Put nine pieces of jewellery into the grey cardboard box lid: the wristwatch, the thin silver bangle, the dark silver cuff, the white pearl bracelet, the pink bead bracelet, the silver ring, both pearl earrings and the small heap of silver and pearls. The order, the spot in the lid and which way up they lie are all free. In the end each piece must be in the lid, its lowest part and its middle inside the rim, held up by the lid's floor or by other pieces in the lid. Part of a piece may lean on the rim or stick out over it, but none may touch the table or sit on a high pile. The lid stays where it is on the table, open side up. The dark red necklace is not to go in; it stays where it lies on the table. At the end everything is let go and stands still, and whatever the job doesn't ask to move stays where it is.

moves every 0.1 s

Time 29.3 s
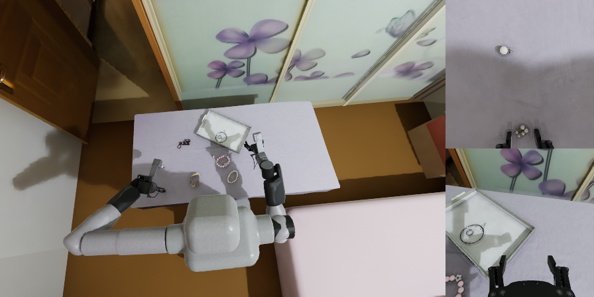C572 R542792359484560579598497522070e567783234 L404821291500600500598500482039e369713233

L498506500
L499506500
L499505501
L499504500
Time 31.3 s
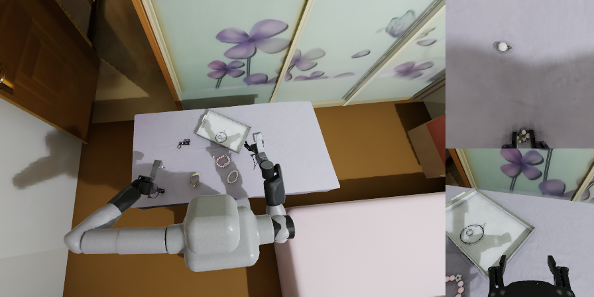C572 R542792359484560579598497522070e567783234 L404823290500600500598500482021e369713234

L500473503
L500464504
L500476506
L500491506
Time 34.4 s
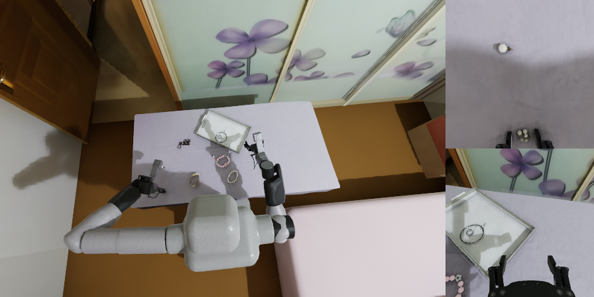C572 R542792359484560579598497522070e567783234 L404823291500600500598500482039e369713235

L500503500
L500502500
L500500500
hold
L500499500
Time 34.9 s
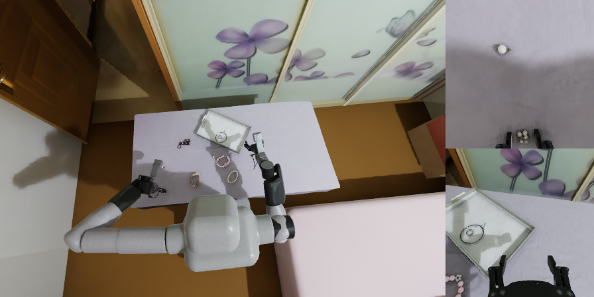C572 R542792359484560579598497522070e567783234 L405823291500600500598500482039e369713235

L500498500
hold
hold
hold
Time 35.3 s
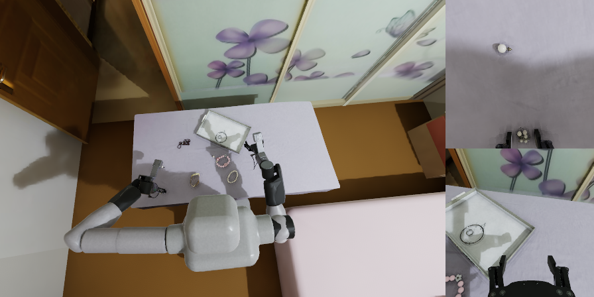C572 R542792359484560579598497522070e567783234 L405823291500600499598500482039e369713235

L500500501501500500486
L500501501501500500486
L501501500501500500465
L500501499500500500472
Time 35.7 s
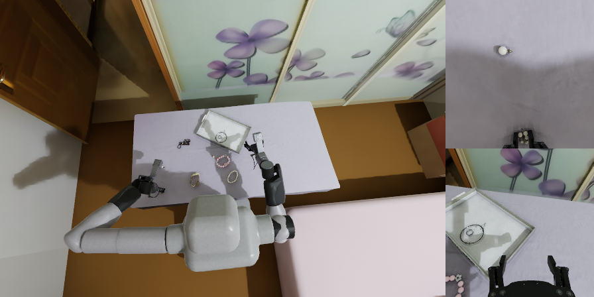C572 R542792359484560579598497522070e567783234 L405823292500600501598500482016e369713235

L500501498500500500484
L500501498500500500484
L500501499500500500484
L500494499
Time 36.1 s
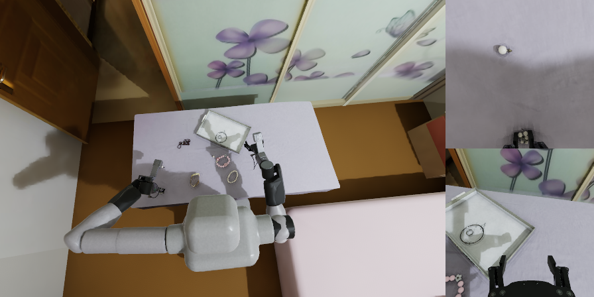C572 R542792359484560579598497522070e567783234 L405823291500600500598500482016e369713234

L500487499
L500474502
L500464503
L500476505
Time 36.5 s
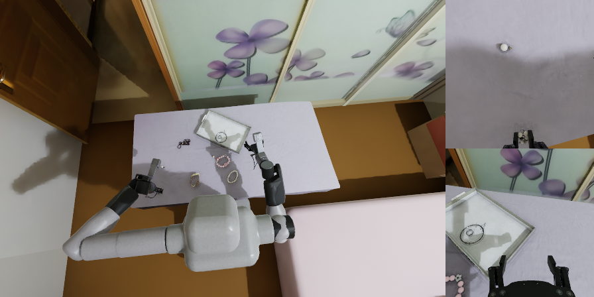C572 R542792359484560579598497522070e567783234 L405814290500600500598500482016e369714228

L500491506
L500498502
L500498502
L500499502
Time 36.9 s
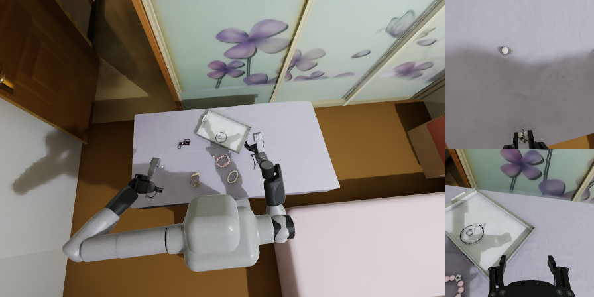C572 R542792359484560579598497522070e567783234 L405813291500600500598500482016e369714227

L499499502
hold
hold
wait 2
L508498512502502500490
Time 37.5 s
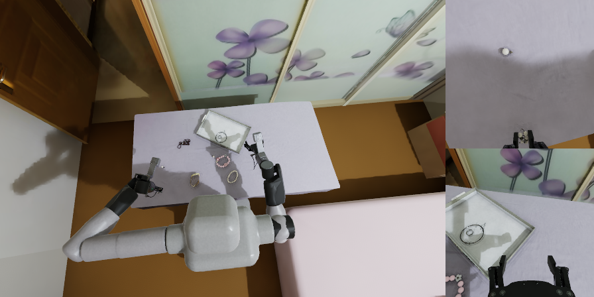C572 R542792359484560579598497522070e567783234 L405812291500600501598500482016e369714227

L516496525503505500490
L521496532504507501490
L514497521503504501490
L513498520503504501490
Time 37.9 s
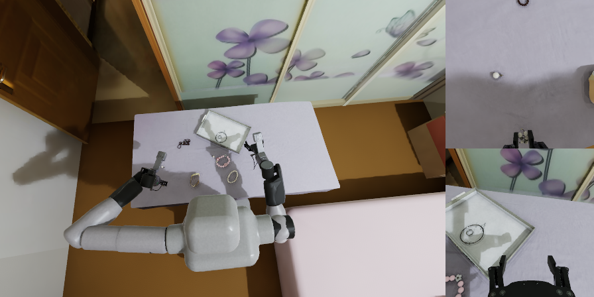C572 R542792359484560579598497522070e567783234 L411811301500600505597502476016e369711239

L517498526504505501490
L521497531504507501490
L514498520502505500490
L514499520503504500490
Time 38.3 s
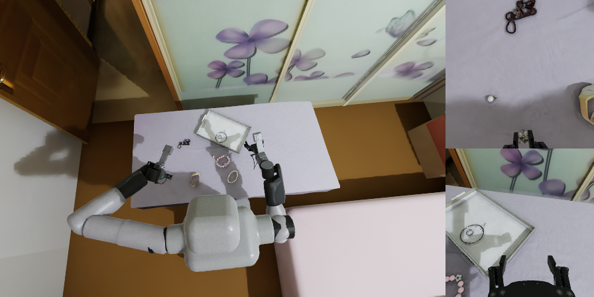C572 R542792359484560579598497522070e567783234 L418810312499599511595504469016e371709251

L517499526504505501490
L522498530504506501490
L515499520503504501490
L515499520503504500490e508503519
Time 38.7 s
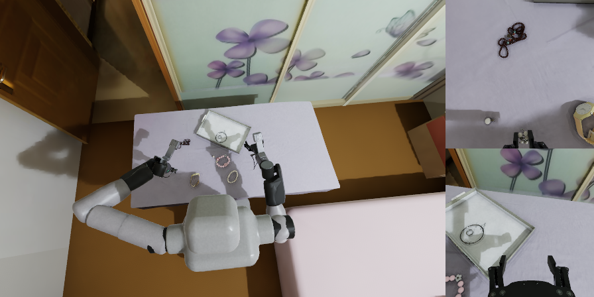C572 R542792359484560579598497522070e567783234 L424809322499599517593507463016e374708261

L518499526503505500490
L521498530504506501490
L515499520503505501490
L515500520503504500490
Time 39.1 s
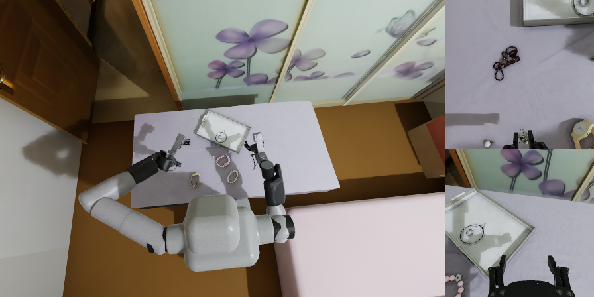C572 R542792359484560579598497522070e567783234 L431808332500598521590510457016e379708269

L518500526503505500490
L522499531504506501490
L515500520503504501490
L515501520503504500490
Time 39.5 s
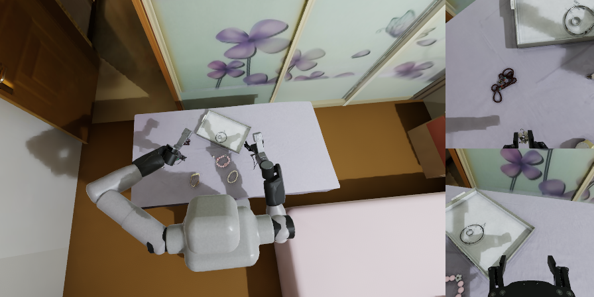C572 R542792359484560579598497522070e567783234 L437807342500596526586513451016e384708277

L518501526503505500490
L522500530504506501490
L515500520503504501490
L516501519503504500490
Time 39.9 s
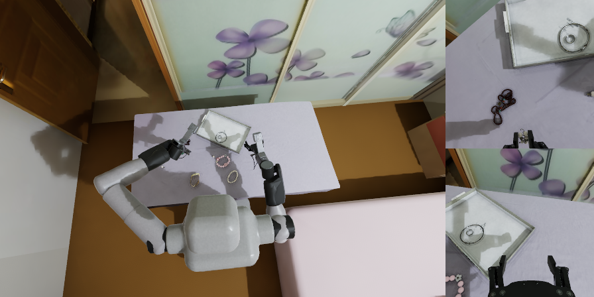C572 R542792359484560579598497522070e567783234 L444807352501595531583516446016e390709284

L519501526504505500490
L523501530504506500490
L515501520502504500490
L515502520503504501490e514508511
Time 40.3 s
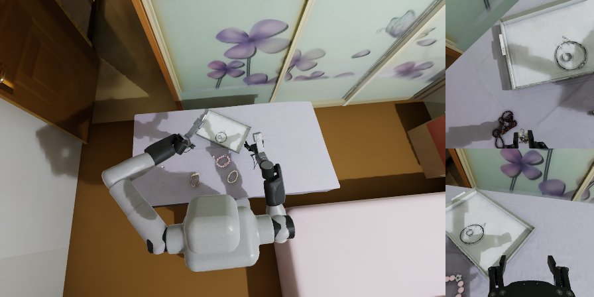C572 R542792359484560579598497522070e567783234 L450806363503593536579520442016e396710289

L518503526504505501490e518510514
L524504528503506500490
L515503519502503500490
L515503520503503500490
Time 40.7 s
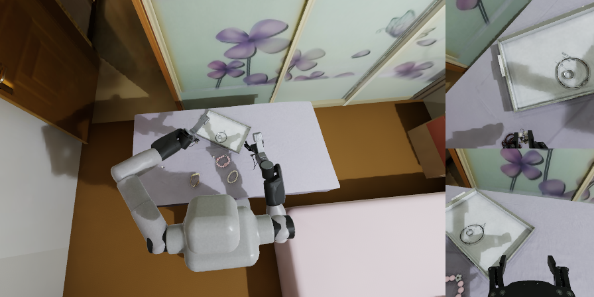C572 R542792359484560579598497522070e567783234 L457807373505592540575523438016e403712294

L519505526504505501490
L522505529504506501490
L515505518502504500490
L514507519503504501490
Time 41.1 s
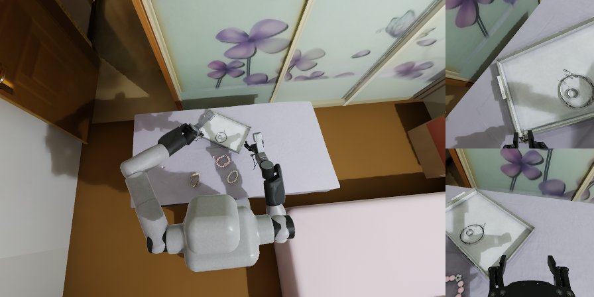C572 R542792359484560579598497522070e567783234 L464808383507590544570527434016e411714299

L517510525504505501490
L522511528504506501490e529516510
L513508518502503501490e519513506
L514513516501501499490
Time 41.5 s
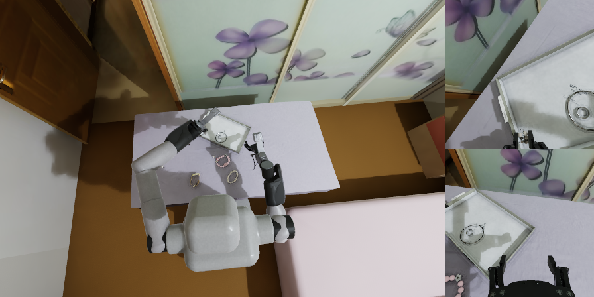C572 R542792359484560579598497522070e567783234 L470811392509587548566530431016e421719302

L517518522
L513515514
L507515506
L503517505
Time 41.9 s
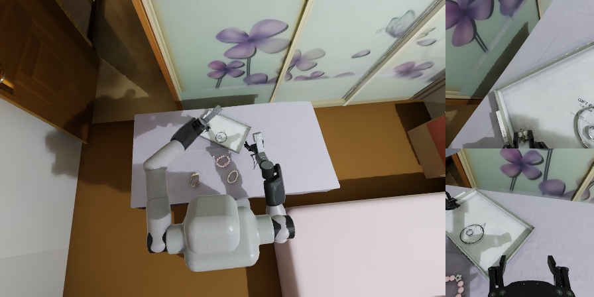C572 R542792359484560579598497522070e567783234 L473815398510587548566531431016e429723303

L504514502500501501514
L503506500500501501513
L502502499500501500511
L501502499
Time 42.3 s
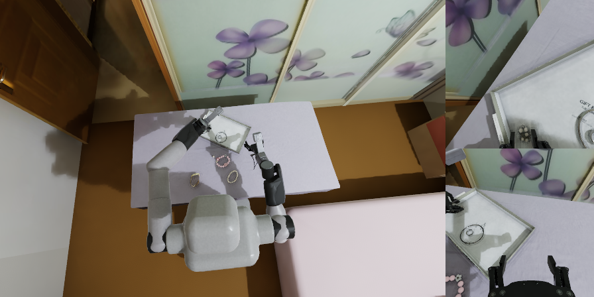C572 R542792359484560579598497522070e567783234 L474819398510587548565531431028e432725303

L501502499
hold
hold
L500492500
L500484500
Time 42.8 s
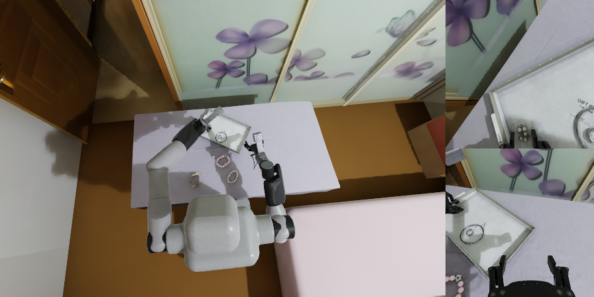C572 R542792359484560579598497522070e567783234 L474819398510587548565531430028e431725303

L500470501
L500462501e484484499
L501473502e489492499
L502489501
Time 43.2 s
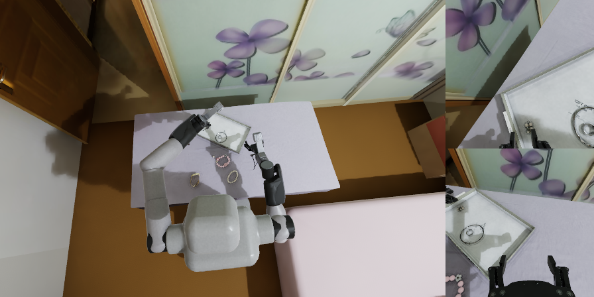C572 R542792359484560579598497522070e567783234 L474807398510587548565531431028e427720303

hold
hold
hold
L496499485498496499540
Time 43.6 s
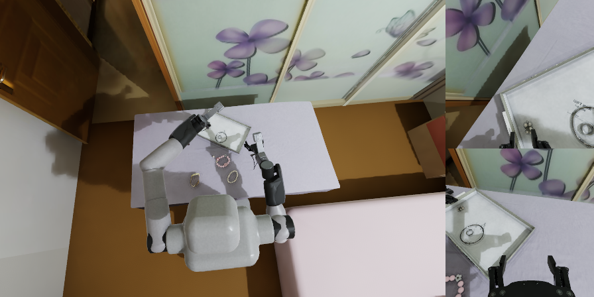C572 R542792359484560579598497522070e567783234 L474807397509587548566531431034e425720303

L493499471497493498540
L493499464496493497531
L497500475497496498512
L497500476497496498500
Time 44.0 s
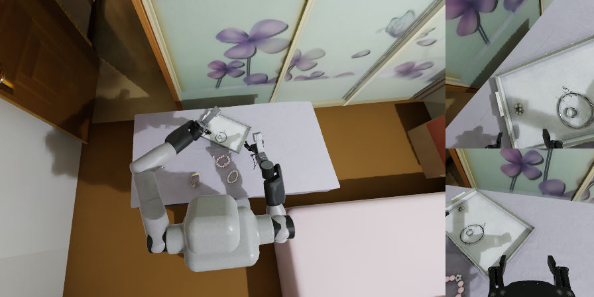C572 R542792359484560579598497522070e567783234 L471806386507589545573526436069e416720300

L495500469496494498500
L493501463495493497500
L497501475497496498500
L496501476497496498500
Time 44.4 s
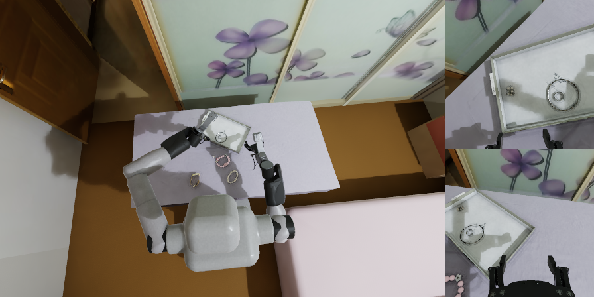C572 R542792359484560579598497522070e567783234 L469806375506591541578521442070e408722296

L494500469496493498500
L492501463496492498500
L497501476497496498500
L496501476497496498500
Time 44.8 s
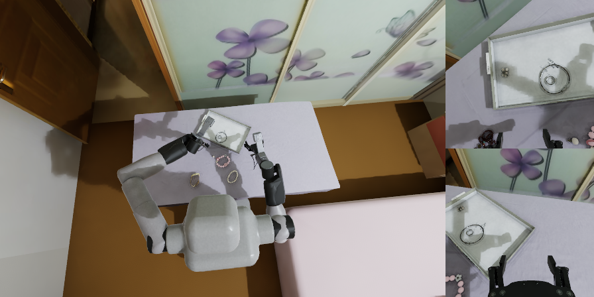C572 R542792359484560579598497522070e567783234 L466807363504593537584517448070e402723292

L493500469497493498500
L493501463496493498500
L496501476497496498500
L496500477498496498500
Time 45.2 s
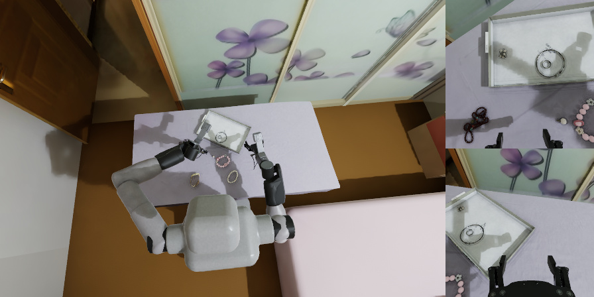C572 R542792359484560579598497522070e567783234 L464807351504594533588512455070e396723288

L493501470497493498500
L493502463495493498500
L495502476497495499500
L495502476497495499500
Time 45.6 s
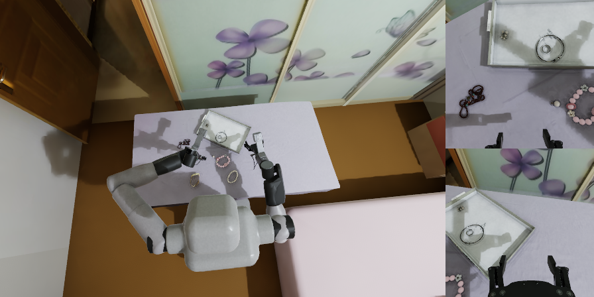C572 R542792359484560579598497522070e567783234 L461807340503596529592508463070e392723284

L493502468496493498500
L492503463496493497500
L495503475497496498500
L494503475497495499500
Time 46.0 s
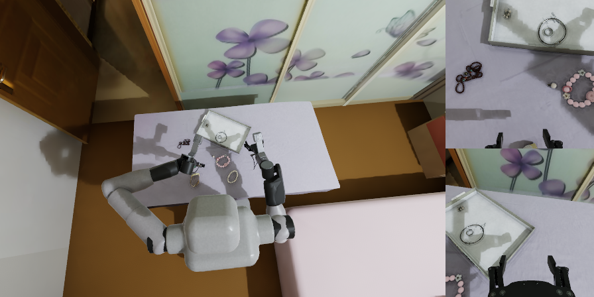C572 R542792359484560579598497522070e567783234 L459807329504597525596504471070e387724279

L493503470496493499500
L493505466496494498500
L495504475497495498500
L495505479498497499500
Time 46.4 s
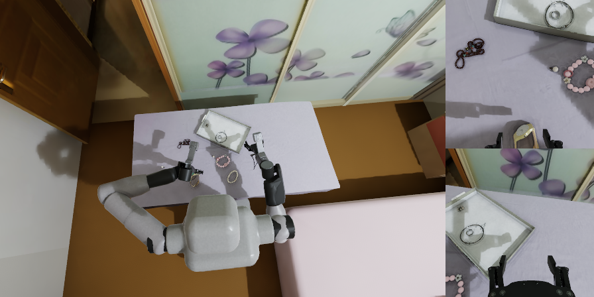C572 R542792359484560579598497522070e567783234 L457808318504598522598501478070e383724275

L496506483
L496507484
L497505487499499500500
L498504490e499496499
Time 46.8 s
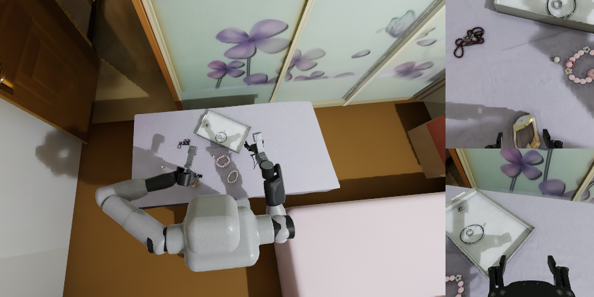C572 R542792359484560579598497522070e567783234 L456810313504598521598500480070e382724272

L498504492e499495500
L498503493
L498502493
L499503492499499500500
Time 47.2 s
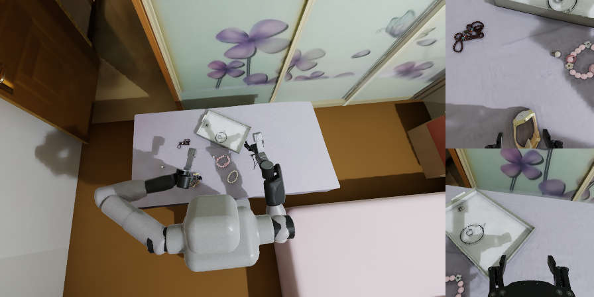C572 R542792359484560579598497522070e567783234 L455811310504598521598501480070e381723272

L499503494
L499502496
hold
hold
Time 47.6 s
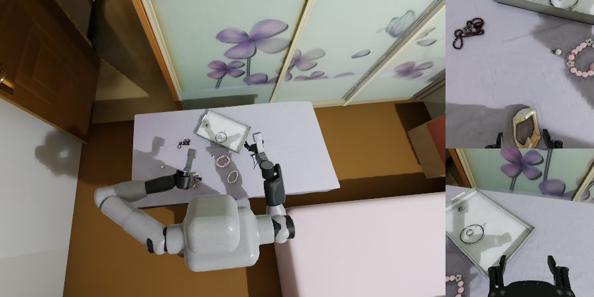C572 R542792359484560579598497522070e567783234 L455812309504598521598500480070e381724271

hold
L503502498502496499500
L505504498505492499500
L504513496503496499500
L503520496
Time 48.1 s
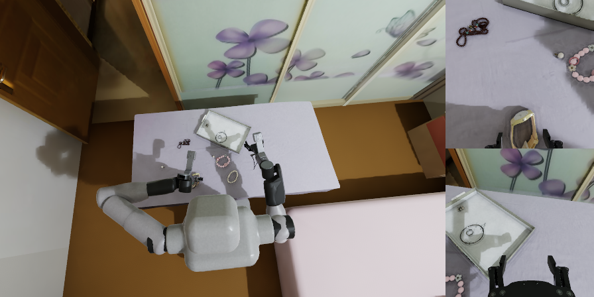C572 R542792359484560579598497522070e567783234 L456815309504597526599500487070e381726271

L500519498
L500514499
L501509499
L501507499e504498506
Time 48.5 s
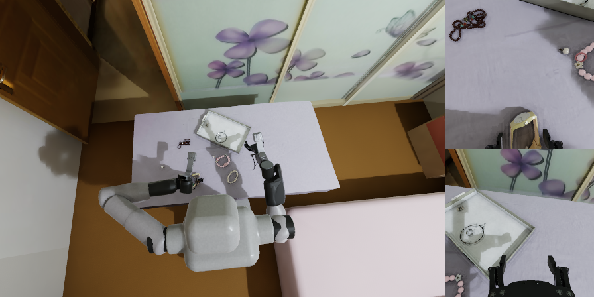C572 R542792359484560579598497522070e567783234 L456820308504597525599500487070e382728272

L501503500500500500460e503495506
L500499502500500501460
L500492502500500500460
L501486501501500500460
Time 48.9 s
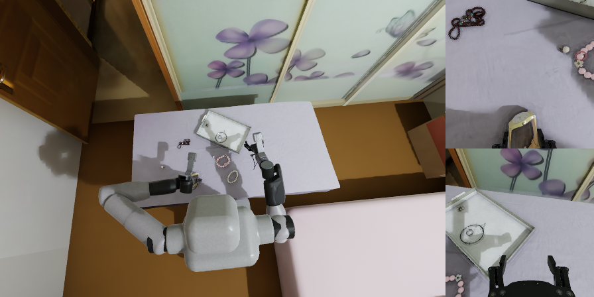C572 R542792359484560579598497522070e567783234 L456819308503597525599500487049e382726273

L500473502501500500460
L501464502500500500460
L501474505
L501490504
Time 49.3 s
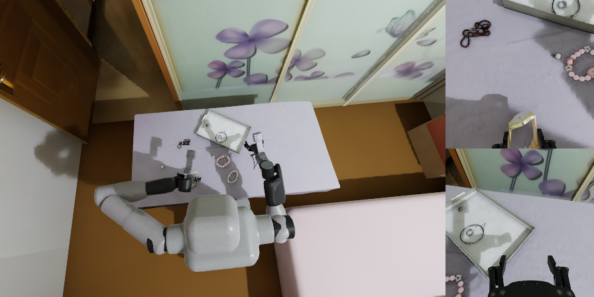C572 R542792359484560579598497522070e567783234 L456809308503597525599500487049e381722273

hold
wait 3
L505494514501503500490
L509489528501505501490
L511486537502506501490
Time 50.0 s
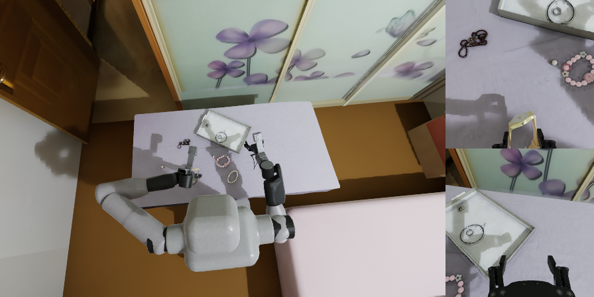C572 R542792359484560579598497522070e567783234 L458807315503597525598501482049e383721275

L508491525502504500490
L507492524502503501490
L510491529501505501490
L512488537502506501490
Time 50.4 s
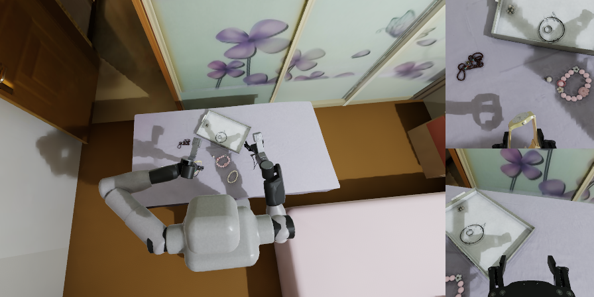C572 R542792359484560579598497522070e567783234 L461803325504596526597503475049e387719281

L508491526501504501490
L508492525501504501490
L511492530501505501490
L512490536502506501490
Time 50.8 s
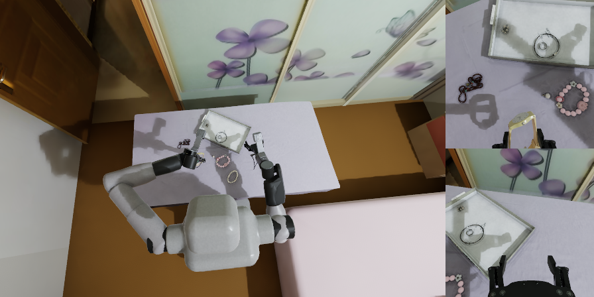C572 R542792359484560579598497522070e567783234 L464801335504596527595505469049e391717285

L509493525501504500490
L508495525501503500490
L510495531501505501490
L512493536502506501490
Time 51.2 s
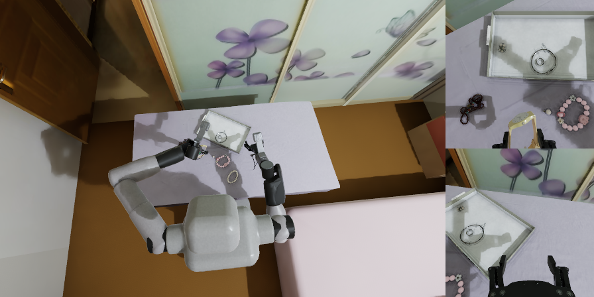C572 R542792359484560579598497522070e567783234 L468798348505596528592506461049e398716291

L509495525501504501490
L508498524501503501490
L511499531501505501490e519508511
L512499536501506501490e523508513
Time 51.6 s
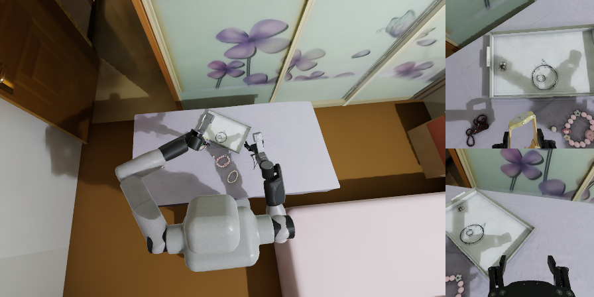C572 R542792359484560579598497522070e567783234 L471797360505596529589509455049e404717295

L510501522500503500490
L509504522501503500490
L511508529501505501490
L512510533500505501490
